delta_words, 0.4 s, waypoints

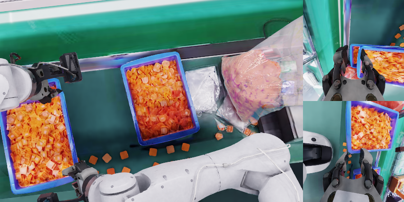R -194 958 -4, -57 80 19, -23 -38 90, 34. L -252 959 235, 25 93 27, 24 21 -95, 34. Camera 1151, 0 98 19, 100 0 0

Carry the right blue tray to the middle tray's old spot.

R right 154 down 29 away 63 tipaway 1 open 1 L right 144 down 25 away 59 tipaway 0 open 1
